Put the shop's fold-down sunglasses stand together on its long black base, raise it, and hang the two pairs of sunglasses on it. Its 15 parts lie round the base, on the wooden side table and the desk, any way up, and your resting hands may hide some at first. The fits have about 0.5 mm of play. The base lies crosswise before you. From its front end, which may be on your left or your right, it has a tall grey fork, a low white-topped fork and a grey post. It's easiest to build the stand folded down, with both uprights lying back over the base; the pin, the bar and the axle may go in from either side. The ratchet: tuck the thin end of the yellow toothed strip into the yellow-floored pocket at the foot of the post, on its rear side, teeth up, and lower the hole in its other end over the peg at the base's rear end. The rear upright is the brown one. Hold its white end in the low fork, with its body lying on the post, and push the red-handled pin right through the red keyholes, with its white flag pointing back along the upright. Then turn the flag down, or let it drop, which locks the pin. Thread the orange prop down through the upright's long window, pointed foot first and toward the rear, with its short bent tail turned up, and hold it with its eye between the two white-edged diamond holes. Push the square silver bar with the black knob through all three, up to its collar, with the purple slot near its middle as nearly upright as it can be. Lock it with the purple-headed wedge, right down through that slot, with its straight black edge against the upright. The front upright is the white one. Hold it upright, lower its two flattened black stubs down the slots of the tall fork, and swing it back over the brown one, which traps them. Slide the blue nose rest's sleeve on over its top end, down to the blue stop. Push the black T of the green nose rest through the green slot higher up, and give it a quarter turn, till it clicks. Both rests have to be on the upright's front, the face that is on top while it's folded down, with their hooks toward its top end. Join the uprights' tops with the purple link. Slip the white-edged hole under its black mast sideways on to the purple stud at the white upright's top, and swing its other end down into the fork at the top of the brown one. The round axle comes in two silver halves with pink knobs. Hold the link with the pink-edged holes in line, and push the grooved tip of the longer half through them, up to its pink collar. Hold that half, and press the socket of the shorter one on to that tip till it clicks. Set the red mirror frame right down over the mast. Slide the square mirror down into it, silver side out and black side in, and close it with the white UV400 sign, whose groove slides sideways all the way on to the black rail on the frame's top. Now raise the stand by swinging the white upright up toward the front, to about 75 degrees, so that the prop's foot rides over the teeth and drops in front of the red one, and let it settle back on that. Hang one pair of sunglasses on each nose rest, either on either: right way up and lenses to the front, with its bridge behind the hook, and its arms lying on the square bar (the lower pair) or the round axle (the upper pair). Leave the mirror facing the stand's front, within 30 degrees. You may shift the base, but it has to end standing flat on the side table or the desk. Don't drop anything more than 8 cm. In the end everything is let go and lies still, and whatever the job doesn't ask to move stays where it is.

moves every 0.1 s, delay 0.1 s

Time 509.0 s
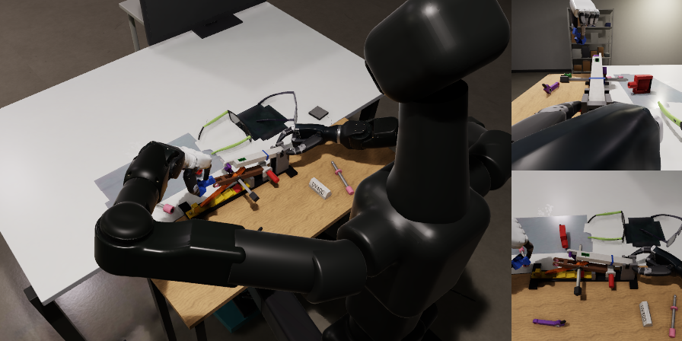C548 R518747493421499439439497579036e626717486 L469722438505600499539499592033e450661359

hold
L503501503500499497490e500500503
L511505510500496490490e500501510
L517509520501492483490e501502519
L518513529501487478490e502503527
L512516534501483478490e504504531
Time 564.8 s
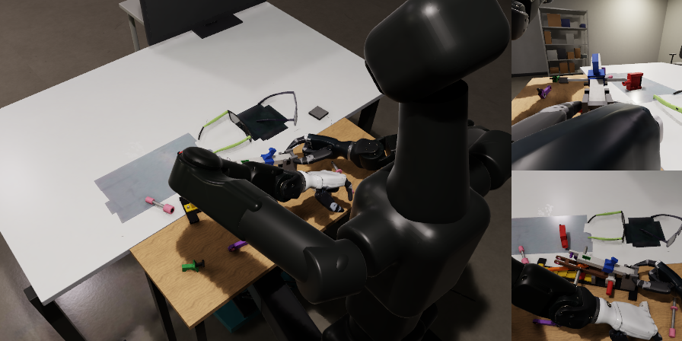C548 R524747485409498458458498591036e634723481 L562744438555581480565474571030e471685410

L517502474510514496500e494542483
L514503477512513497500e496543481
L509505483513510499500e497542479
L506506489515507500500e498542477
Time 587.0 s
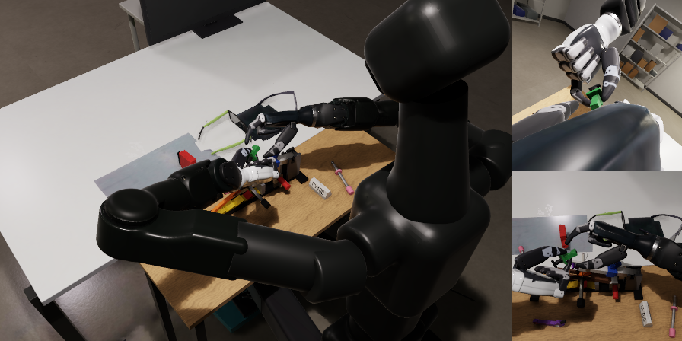C548 R499707452453523415421447529045e604710490 L498707452509507599555583489011e451657363

hold
hold
hold
R500500500500501500460
R500500500500500500460
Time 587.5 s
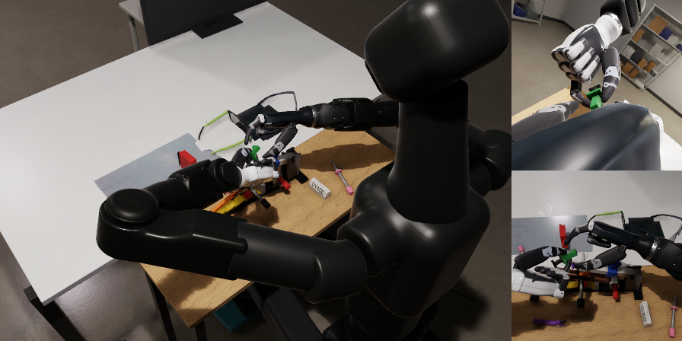C548 R499707452453523415421447530016e604710490 L498707452509507599555583489011e451657363

R500499499500500500486
R500499500500500501494
R500499500500500501494
R500500500500500500494
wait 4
L501500500500500500536
L500500500500500500536
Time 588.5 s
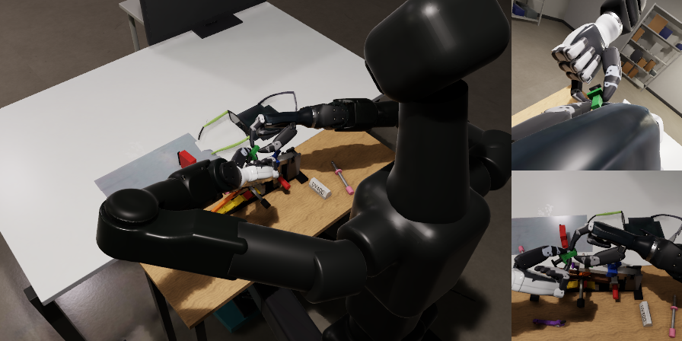C548 R499707452453523415421447529010e604711489 L498706452508507599555583490016e451657363

L500500501500500500523
L500500500500500500506
hold
hold
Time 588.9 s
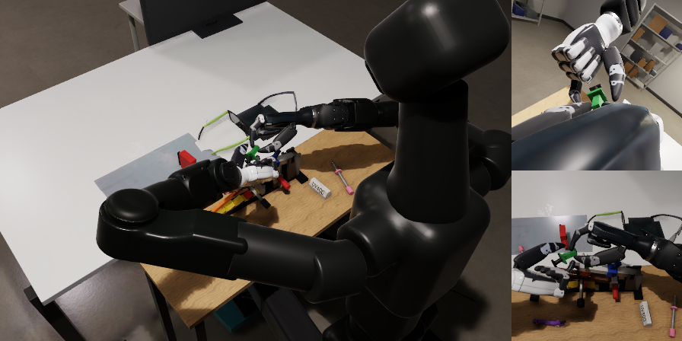C548 R499707452453523415421447529010e604711489 L498706451509507599555583490036e451656360

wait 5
L499499485
L498498471
L497499477
L502494487500498494500
L510488492501497488500
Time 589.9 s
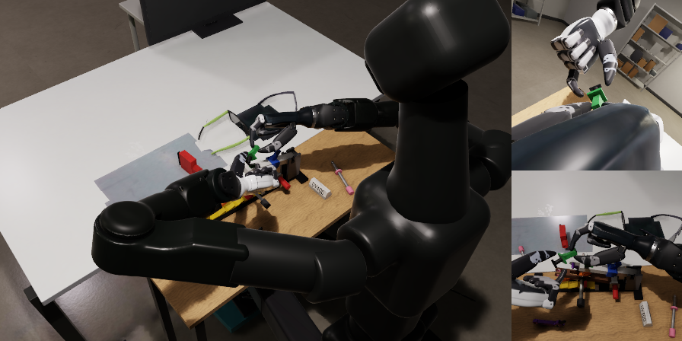C548 R499707452453523415421447529010e604711489 L498706444508507599557582489036e451656356

L515486500502497484500
L517486508502497482500
L517487511501497481500e500502514
L519488511500498480500e500503516
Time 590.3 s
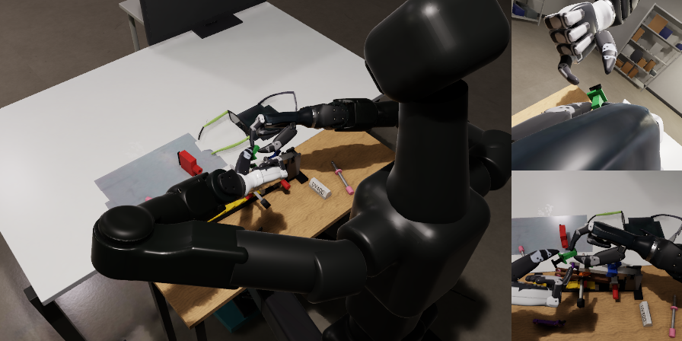C548 R499707452453523415421447529010e604711489 L504699446504503600576565495036e451658356

L517489510499498481500
L515488510500498481500
L512487509500498481500
L510489508499497481500
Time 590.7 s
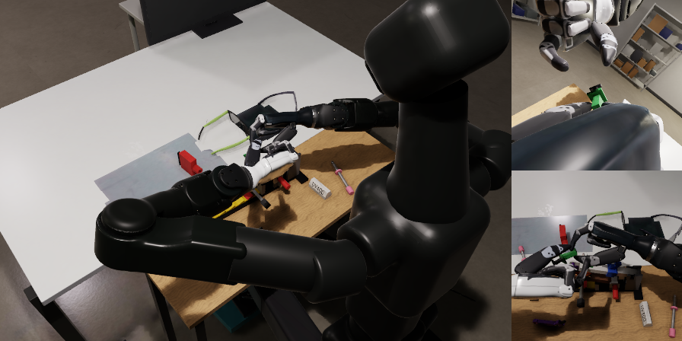C548 R499707452453523415421447529010e604711489 L509694449501503600591542498036e450659360

L508489508499496481500
L507490507499497481500
L506490505498498481500
L504491504498497481500e497524501
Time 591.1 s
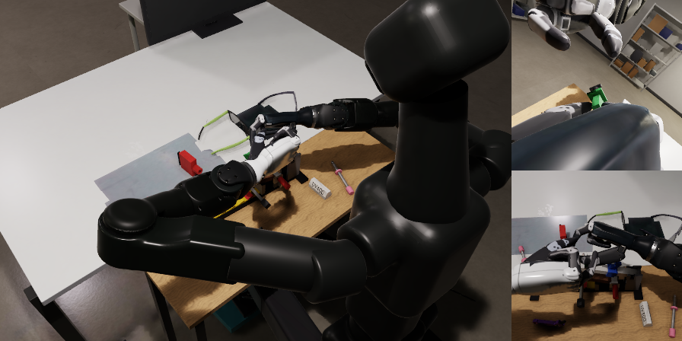C548 R499707452453523415421447529010e604711489 L512689452496505600599514503036e450665362

L501491504498496481500e496528499
L498495503497496480500
L497496502497497480500
L495495502498497480500
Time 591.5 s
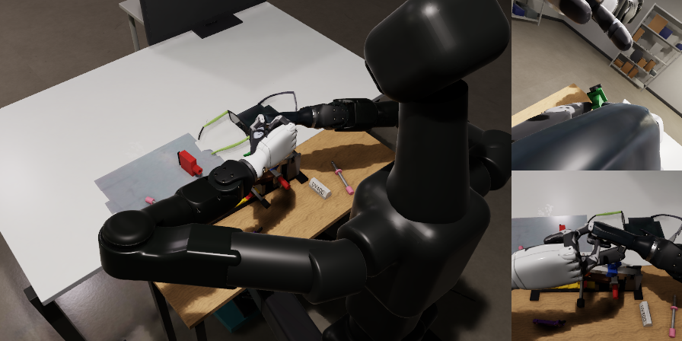C548 R499707452453523415421447529010e604711489 L511686453493509599599491508036e449671361

L493495502498496481500e499528495
L492497501497496481500e499531493
L490500499496496480500
L488501499496496480500
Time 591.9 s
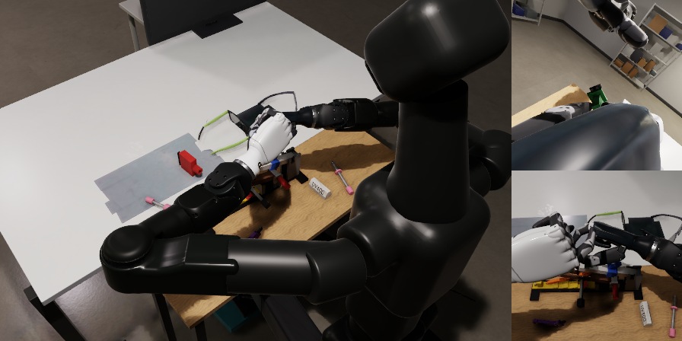C548 R499707452453523415421447529010e604711489 L507683453490516598591462516036e449680358

L487501498497496481500e501525490
L486502497497496481500e502529488
L483506496497495480500
L483507495497495480500
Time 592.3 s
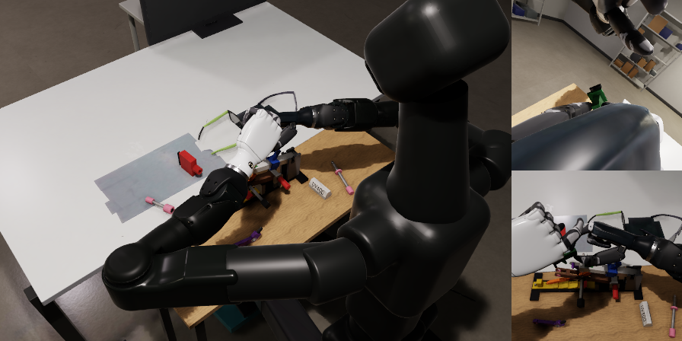C548 R499707452453523415421447529010e604711489 L501683452488522597577440523036e449688354

L482508494496496480500
L481508493496496481500
L477510491497494481500
L474512490497493481500e509532477
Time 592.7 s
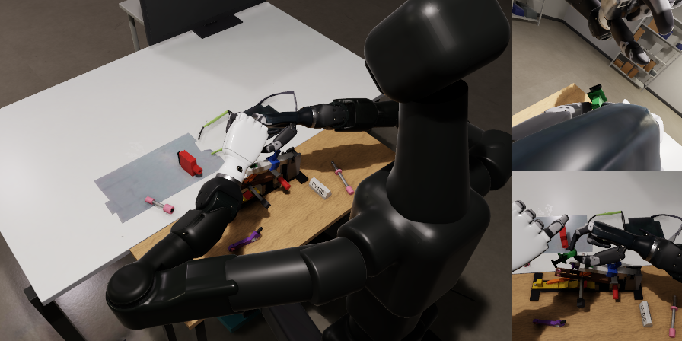C548 R499707452453523415421447529010e604711489 L493685450489529595557424530036e451696348

L475515488496494480500
L477517487496495480500
L475518486497494481500e513527474
L473519484497493481500e515527473
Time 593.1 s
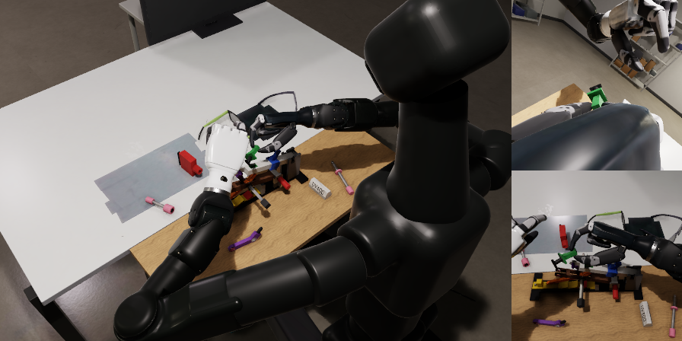C548 R499707452453523415421447529010e604711489 L486688446491534594537414535036e454704340

L475522482496493480500
L476524480496493480500
L476523478497493482500e519520469
L474524476497492483500e521519468
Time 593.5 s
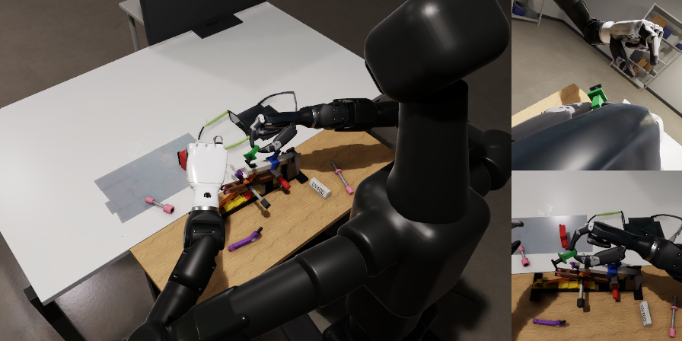C548 R499707452453523415421447529010e604711489 L476694439492540591510409540036e460710330

L483519483498494488500
L485520482498495488500
L484520478499494485500
L486518481498495489500e522520480
